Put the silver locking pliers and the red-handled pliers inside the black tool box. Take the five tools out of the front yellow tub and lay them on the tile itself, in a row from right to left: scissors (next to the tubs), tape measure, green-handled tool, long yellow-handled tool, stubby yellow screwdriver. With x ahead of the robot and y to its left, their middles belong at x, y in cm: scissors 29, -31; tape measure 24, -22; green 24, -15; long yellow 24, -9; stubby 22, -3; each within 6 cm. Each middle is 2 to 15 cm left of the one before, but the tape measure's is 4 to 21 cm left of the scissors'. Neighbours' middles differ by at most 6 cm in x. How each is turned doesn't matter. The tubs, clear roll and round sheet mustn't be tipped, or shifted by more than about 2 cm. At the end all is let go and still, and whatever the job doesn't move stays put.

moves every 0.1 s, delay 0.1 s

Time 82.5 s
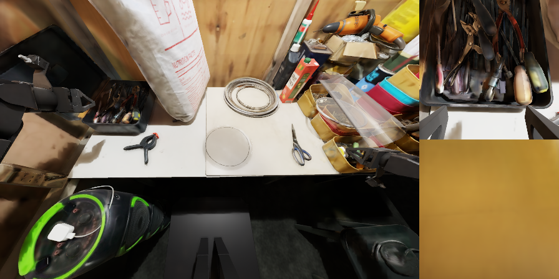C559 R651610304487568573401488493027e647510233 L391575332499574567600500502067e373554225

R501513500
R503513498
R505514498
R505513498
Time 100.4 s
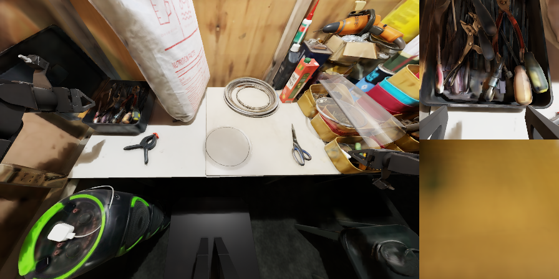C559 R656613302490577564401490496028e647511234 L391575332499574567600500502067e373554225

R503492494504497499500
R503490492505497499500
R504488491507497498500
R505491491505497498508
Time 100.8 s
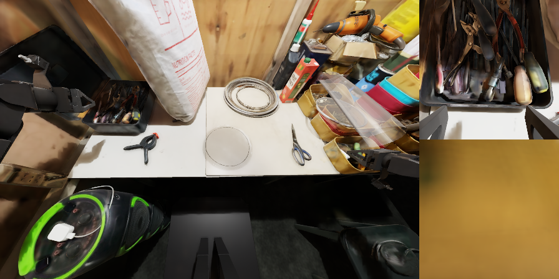C559 R653612302485572567401490489028e647511234 L391575332499574567600500502067e373554225

R505494492503496497508
R504496496503495497500
R503497497503495498500
R508500498502499497500
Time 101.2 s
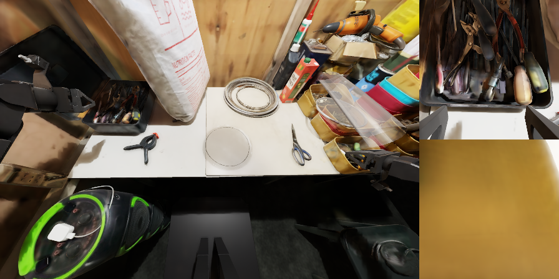C559 R650611301479569569403491479035e647511233 L391575332499574567600500502067e373554225

R511502500501501497500
R510502502
R512502503
R513501501501502498500
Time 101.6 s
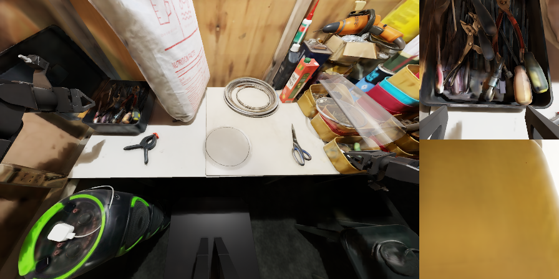C559 R649613301478569569403492477035e647512235 L391575332499574567600500502067e373554225

R513500500501502498500
R513500499501502498500
R513500500501502498500
R512500500501502498500
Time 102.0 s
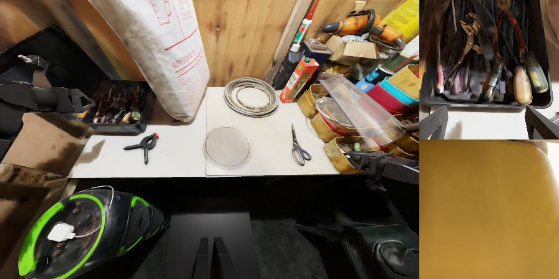C559 R649614301478569569403492477035e647513236 L391575332499574567600500502067e373554225

R512500500501502497500
R511500500500502497500
R511500500500502498500
R511499500
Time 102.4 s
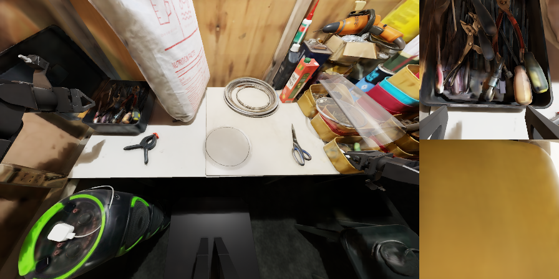C559 R649615301478568570403492477036e647513236 L391575332499574567600500502067e373554225

R511500500500502498500
R511500500500502497500
R511500500
R510499500
R510499499
R510499499
R510500499
R509499499
R510500499
R509499499
R509500499
R509499499
R509500499
R511499499
R512498499500503498500
R513498498500503498500
R514497498500503498500
R515497498500504498500
R516496497501504497500
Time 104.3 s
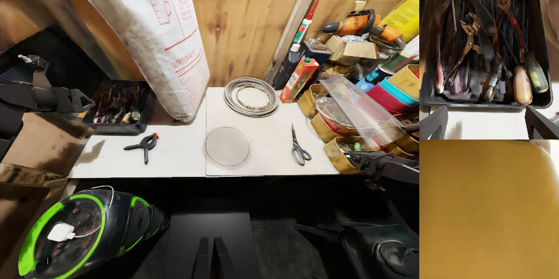C559 R650615302478568570403491479036e647513236 L391575332499574567600500502067e373554225

R516496497501503497500
R514497497500503497500
R513497497500502498500
R513497497500502498500
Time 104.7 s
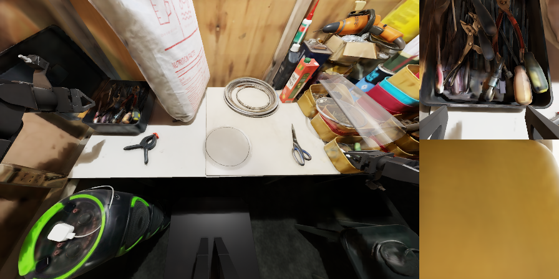C559 R650614302479568570402492480036e647513236 L391575332499574567600500502067e373554225

R513497496500503497500
R512498497501502498500
R510498497
R508499496
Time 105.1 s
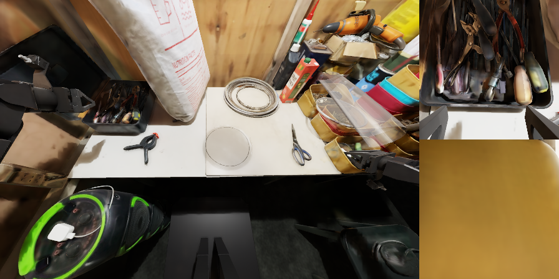C559 R652614302481568571402493480036e647513236 L391575332499574567600500502067e373554225

R506499497
R506499497
R505499497
R504500498
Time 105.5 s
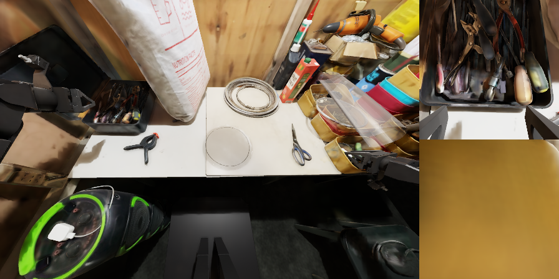C559 R653614302481568571402493481036e647513236 L391575332499574567600500502067e373554225

hold
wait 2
R502500499500501500500
R503500499500502500500
R505500499500503500500
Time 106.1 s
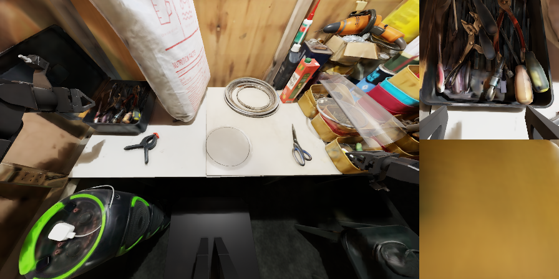C559 R654613301482568571402493482036e647512236 L391575332499574567600500502067e373554225

R504500499499503500500
R504500499499503500500
R504500499500503499500
hold
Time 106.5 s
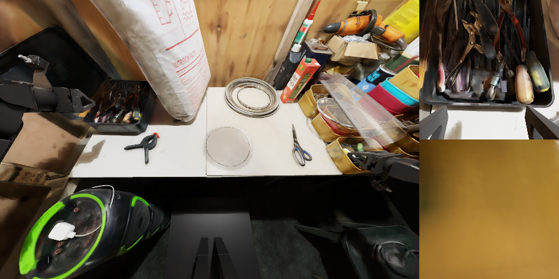C559 R656613301485568571401494486036e647512235 L391575332499574567600500502067e373554225

R497501500
R494501500
R494501500
R494501500
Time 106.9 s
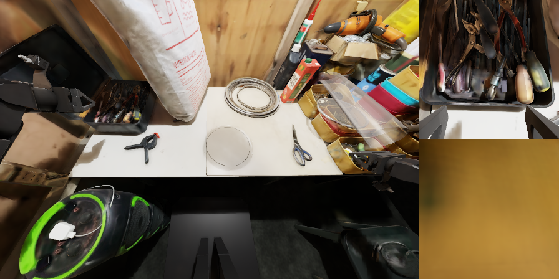C559 R657613301487568572401495487036e647512235 L391575332499574567600500502067e373554225

R495501500
R496501500
R496501501
R496501501
R496501501
R497501502
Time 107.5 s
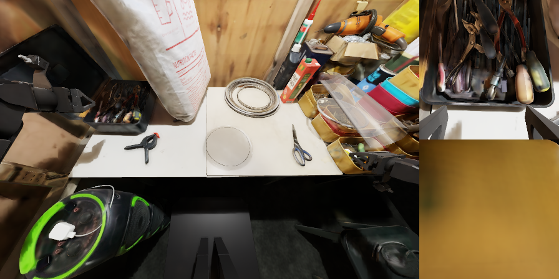C559 R657613300487569571401495488036e647512234 L391575332499574567600500502067e373554225

R498500502
R499500502
R499500502
R499500502
R499500502
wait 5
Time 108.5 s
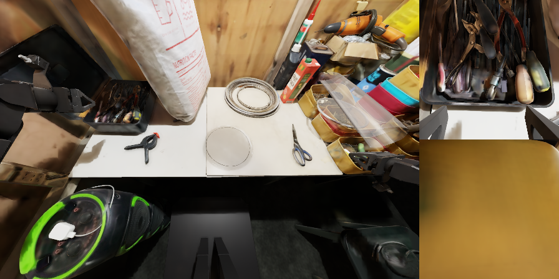C559 R657613300487569571401494487036e647512234 L391575332499574567600500502067e373554225

hold
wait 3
R499499500
R499496499500499501500
R500494498
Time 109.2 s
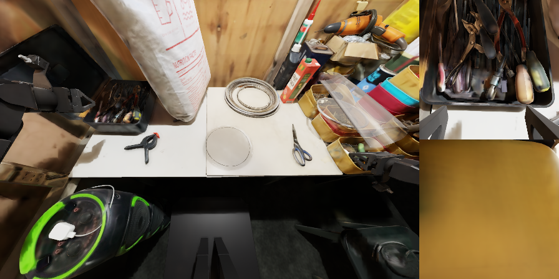C559 R656613300486569571401494487036e647511234 L391575332499574567600500502067e373554225

R504492498500500501500
R499493500500498502474
R494495503500495501474
R494496505500495501487
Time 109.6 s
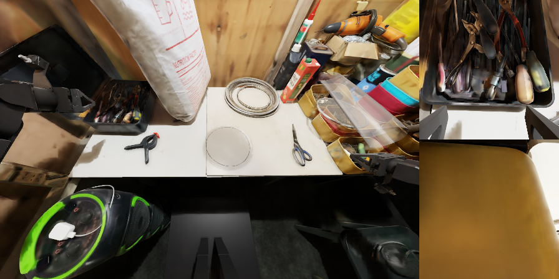C559 R654612298482570569402490484016e647511233 L391575332499574567600500502067e373554225

R491498506500495502500
R492501506500496501500
R492503506501496501500
R493504506501496501500
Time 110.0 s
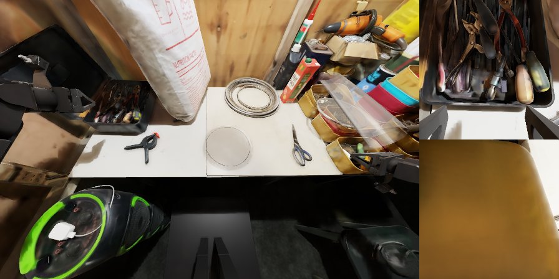C559 R652612298478571567403488481009e647511233 L391575332499574567600500502067e373554225

R491505507500497501500
R489507508500497501500
R488506508500497501500
R487506507500497501500
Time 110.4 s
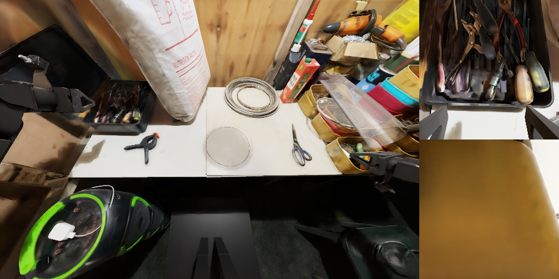C559 R652612299477570568403488480009e647511233 L391575332499574567600500502067e373554225

R486506507500497501500
R485506506500497502500
R485506505500497502500
R486506505500497502500
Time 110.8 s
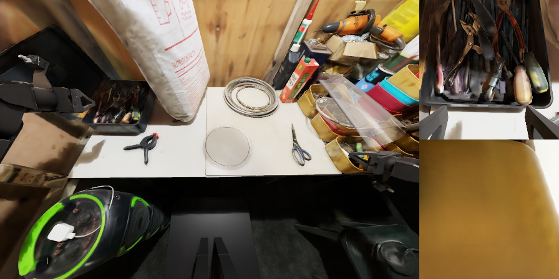C559 R652612300478570568403489480009e647511234 L391575332499574567600500502067e373554225

R486505505500497502500
R486505505500497502500
R486505505500497502500
R487505503499497502500
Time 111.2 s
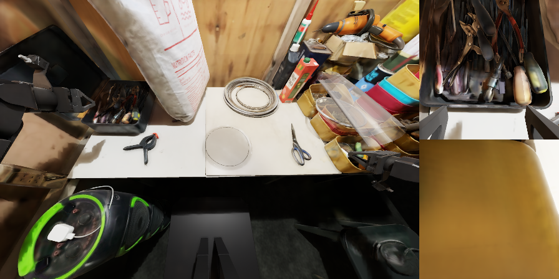C559 R651612300478569568403489480009e647511234 L391575332499574567600500502067e373554225

R488505503499497502500
R488505503499497502500
R489505503499497501500
R490505502
R490505502
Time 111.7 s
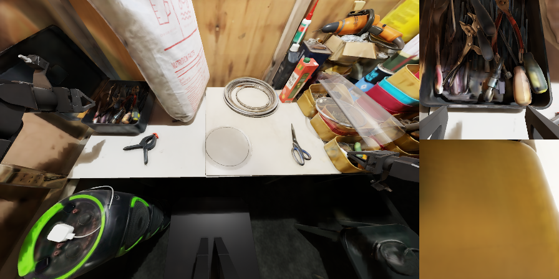C559 R651612301477570568403489479010e647511234 L391575332499574567600500502067e373554225

R490505502
R490505502
R490505502
R490505502
R490505502
R490505502
R490505502
R490505502
R491503502
R491501501
R492500501
R493498500
R495497500500499501500
R497495499
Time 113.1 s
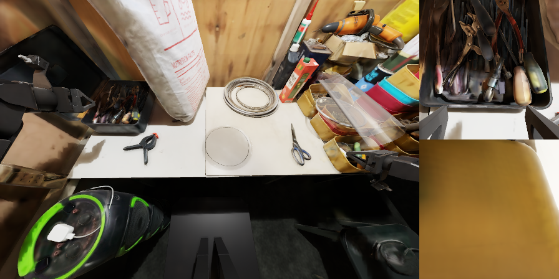C559 R650612301476570567403488478010e647511234 L391575332499574567600500502067e373554225

R497496499
R498497500
R499498500
R498499500
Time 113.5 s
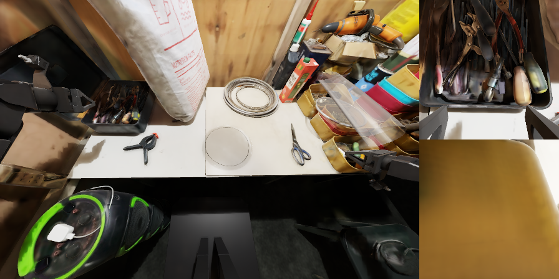C559 R648612301475570567403487477010e647511234 L391575332499574567600500502067e373554225

R497499500
R496499501
R497499500
R497499500
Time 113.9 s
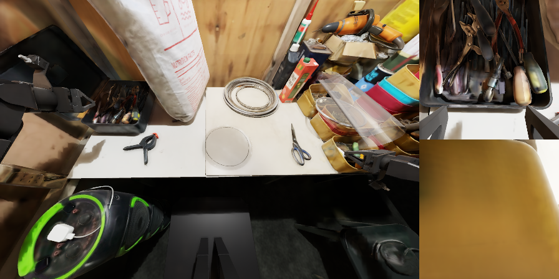C559 R648612301476570567403488478010e647511234 L391575332499574567600500502067e373554225

R498499500
hold
hold
hold
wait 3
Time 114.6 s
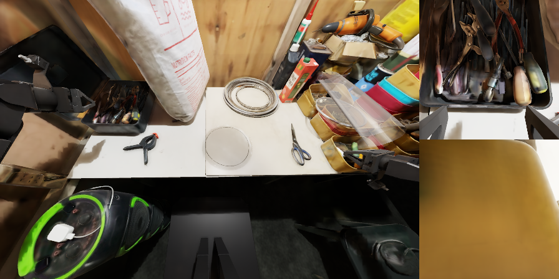C559 R647612301475570567403488477010e647511234 L391575332499574567600500502067e373554225

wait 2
R504499499501502500500
R506499498501504499500
R507497495500504498500
R507495493500504498500
R507493493500503499500
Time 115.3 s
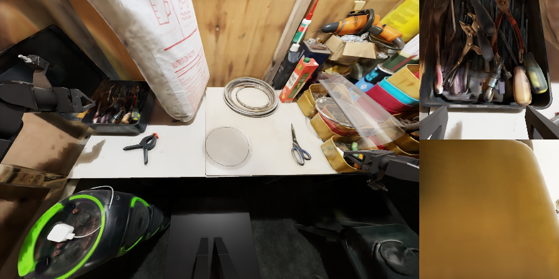C559 R646611300477570568403488479010e647510233 L391575332499574567600500502067e373554225

R508491494
R510494497501502498500
R510496498501502498500
R509498500501502498500
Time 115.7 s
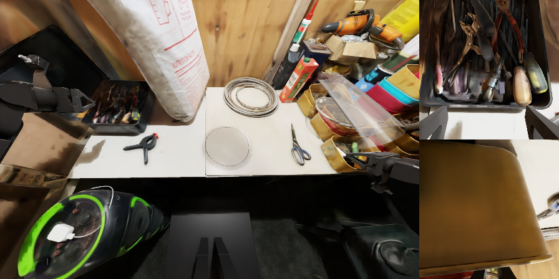C559 R646610298477570567403487480010e647509230 L391575332499574567600500502067e373554225

R510498500501502498500
R511498500501502498500
R511499500501502498500
R511499500501502498500
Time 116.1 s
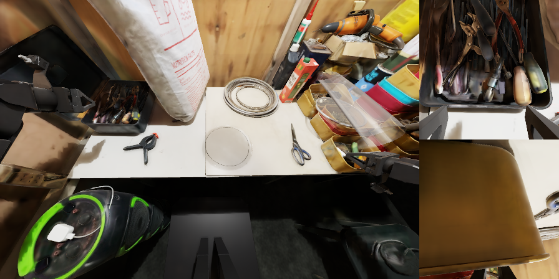C559 R645610298476570567403487480010e647509230 L391575332499574567600500502067e373554225

R508500500
R508500500
R505501499
R502501500
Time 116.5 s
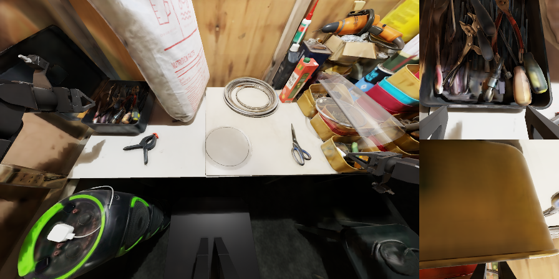C559 R647609298478570568403488481010e647508230 L391575332499574567600500502067e373554225

hold
hold
R498501500
R495501501499499500500
R491500501
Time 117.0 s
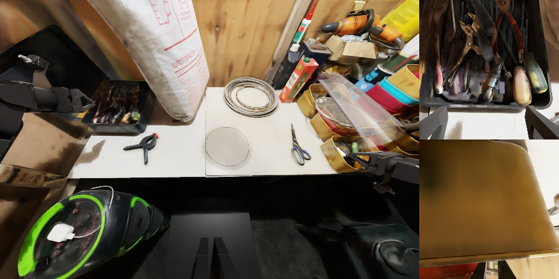C559 R648609298479570568402489481010e647508230 L391575332499574567600500502067e373554225

R490499502500498502500
R486499502500497503500
R487500503500497502500
R487501504
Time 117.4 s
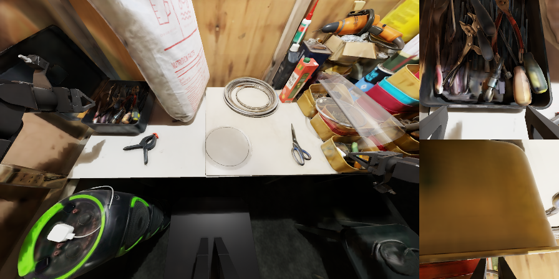C559 R647609298478571567403488481010e647508229 L391575332499574567600500502067e373554225

R488502505
R488503506
R489504506
R488504507
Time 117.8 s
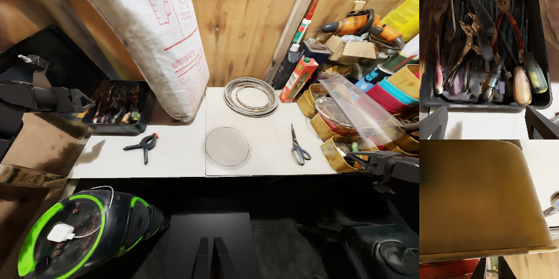C559 R647609298478571567403488480010e647508230 L391575332499574567600500502067e373554225

R487505508
R487505507
R487504506
R489504504
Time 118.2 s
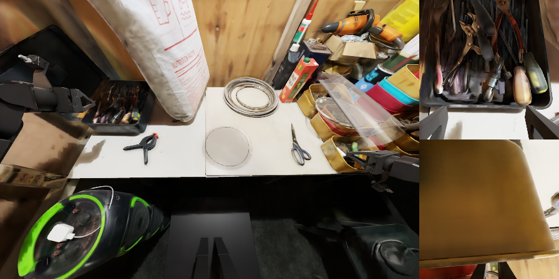C559 R646609299478571567403488480010e647509230 L391575332499574567600500502067e373554225

R489503504
R489504504
R489504504
R490503504
R493502502
R497501501
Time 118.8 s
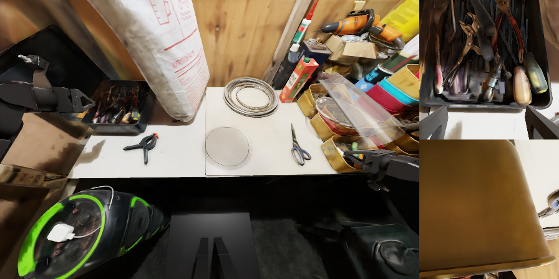C559 R644610300476570567403487479010e647509231 L391575332499574567600500502067e373554225

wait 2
R498502501
R497502502
R497503502
R498503502
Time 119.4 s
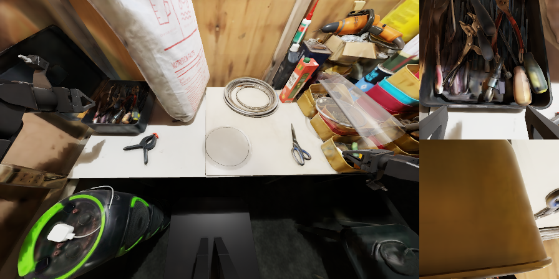C559 R643610301476570567403487478010e647509232 L391575332499574567600500502067e373554225

R499503502
R499503502
R500504501
R501504500
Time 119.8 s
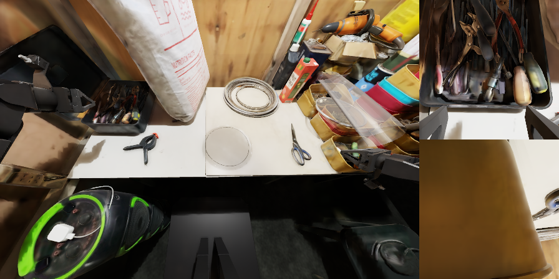C559 R642611302475570567403487478010e647510232 L391575332499574567600500502067e373554225

R502505500
R503505499
R503506499
R503506499
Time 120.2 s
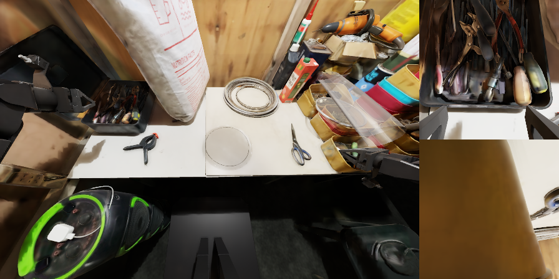C559 R641611303475569567403487477010e647510233 L391575332499574567600500502067e373554225

R503506499
R503505498
R503505497
R503505497
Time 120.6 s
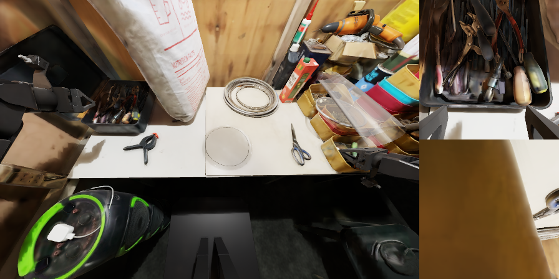C559 R641611303475569568403487477010e647511234 L391575332499574567600500502067e373554225

R503505497
R503503498
R503503498
R503502498
R502502498
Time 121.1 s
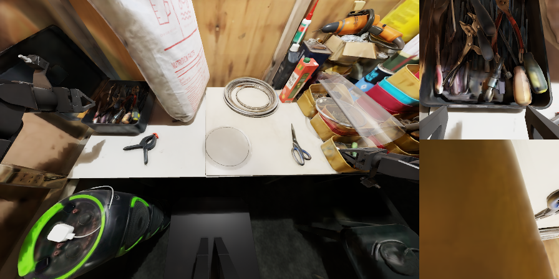C559 R642612303475569568403487478010e647511234 L391575332499574567600500502067e373554225

R501502498
R501502498
R501502498
R501501499
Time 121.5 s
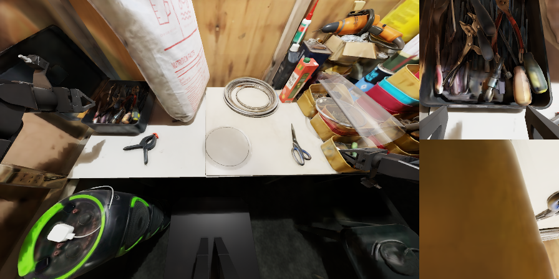C559 R642612303475570567403487478010e647511234 L391575332499574567600500502067e373554225

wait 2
R503500500500501500500
R505500499500502500500
R506501499501503500500
R506501498500503500500
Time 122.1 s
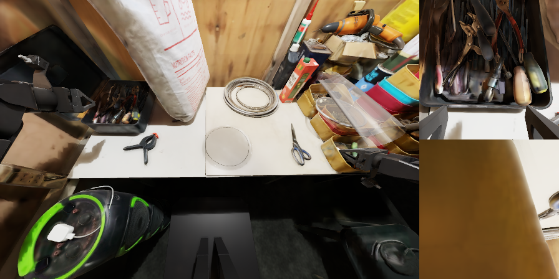C559 R642612303476569568403487479010e647511234 L391575332499574567600500502067e373554225

R504501497499502499512
R503499498500501499512
R500499499500500500507
R502499498
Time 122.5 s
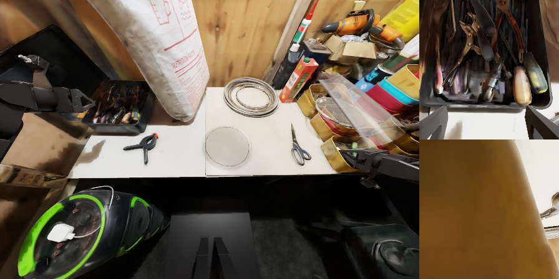C559 R643612303477569568403486481020e647511234 L391575332499574567600500502067e373554225

R502499498
R502499499
R502499499
R502499499
R502500499
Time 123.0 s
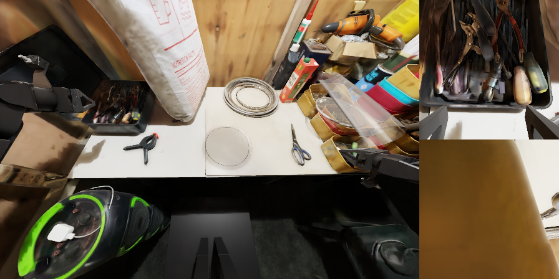C559 R643612303477569568403486481020e647511234 L391575332499574567600500502067e373554225

hold
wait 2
R502500500500501500511
R503500499500502500511
R505501499500503500507
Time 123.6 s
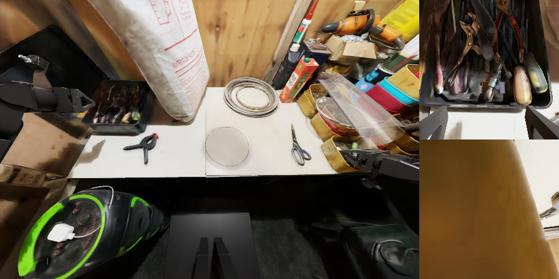C559 R643612302478569569403486482026e647511233 L391575332499574567600500502067e373554225

R504502499
R504503499
R504503498
R504503498
R503503498
R504503498
R504503499
R503503498
R503503499
R503503499
R503503499
R503503499
R503503499
R503502499
R504502499500503499512
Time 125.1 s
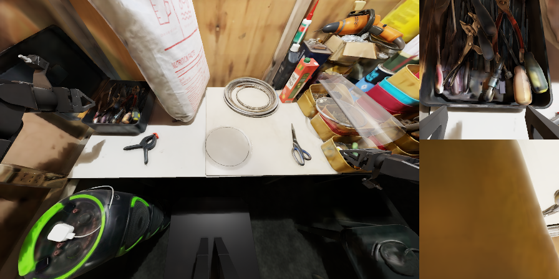C559 R644611303478569569402486483030e647510233 L391575332499574567600500502067e373554225

R505501498500505499512
R504501496499504499508
R496498497500503501500
R493497503
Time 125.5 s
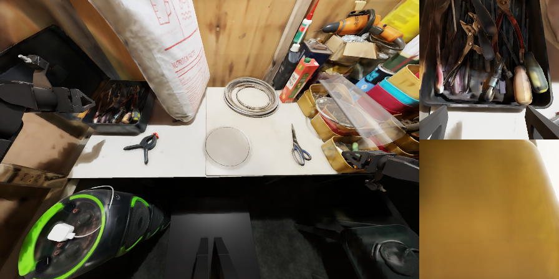C559 R649612301486570570401489491041e647510232 L391575332499574567600500502067e373554225

R486497504501498503500
R485498505501498503500
R486498505501498503500
R486497506502498503500
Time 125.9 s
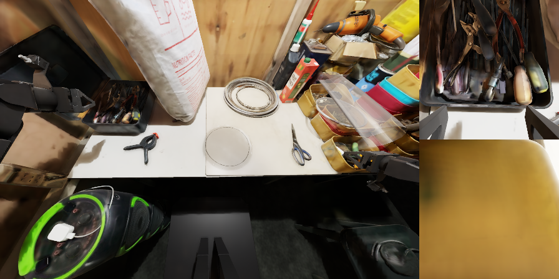C559 R650612301487571570401489493041e647510232 L391575332499574567600500502067e373554225

R491498504501498502500
R494499503
R497500503
R498500502
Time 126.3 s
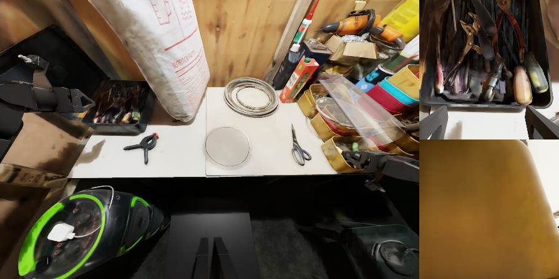C559 R647611301485570570401488491041e647510232 L391575332499574567600500502067e373554225

R498501501
R498501501
R498501501
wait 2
R500498499
R500495497501499500500
R500493496502498500500
R504492493
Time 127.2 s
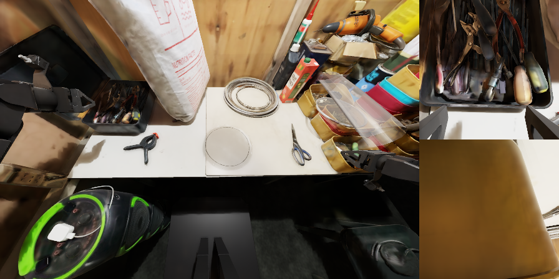C559 R646611301483570570401487489041e647509231 L391575332499574567600500502067e373554225

R502494495501498500466
R498497498502496500466
R497499501502496499481
R497501500501496499500
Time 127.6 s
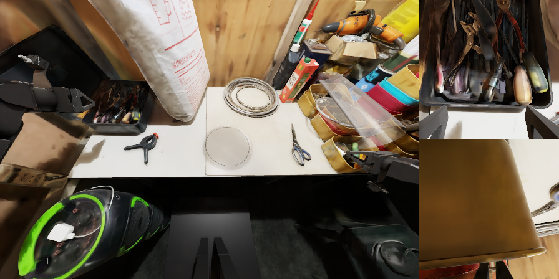C559 R644609299480568570402486485004e647508229 L391575332499574567600500502067e373554225

R496501501501496500506
R497501501501496500500
R499503502
R501505504
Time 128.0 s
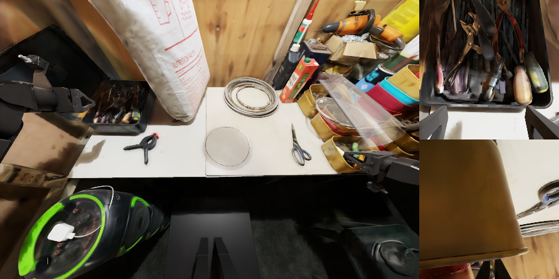C559 R642608299475567570403486479004e647508230 L391575332499574567600500502067e373554225

R502507504
R503507505
R504506504
R504506504
